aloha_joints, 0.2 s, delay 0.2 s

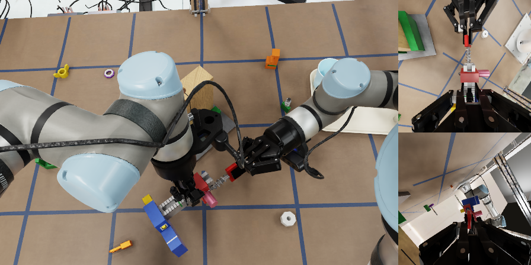R joints 83 -60 104 -48 -40 -324, 364 -77 165, -55 83 -4, -71 -44 55, 11. L joints -115 -92 -108 -83 80 32, 307 27 206, -26 -8 -96, -80 -54 26, 27. Camera 170 -22 809, 41 3 -91, -2 -100 -4
[-2.010, -1.598, -1.878, -1.452, 1.396, 0.561, 0.31, 1.455, -1.042, 1.822, -0.838, -0.704, -5.658, 0.12]

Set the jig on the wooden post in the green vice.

[-2.010, -1.598, -1.878, -1.452, 1.396, 0.561, 0.00, 1.459, -1.049, 1.830, -0.842, -0.700, -5.657, 0.00]
